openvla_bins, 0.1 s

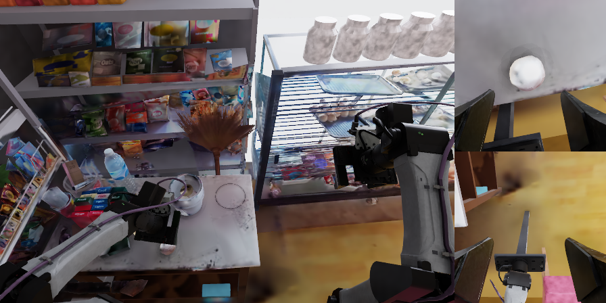R 347 89 636, 0 30 95, 100 -1 1, 87. L -212 291 767, 16 43 89, 98 5 -20, 81. Camera 825, -1 -70 -71

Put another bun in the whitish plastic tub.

128 128 128 128 128 128 255 128 129 130 129 128 128 238
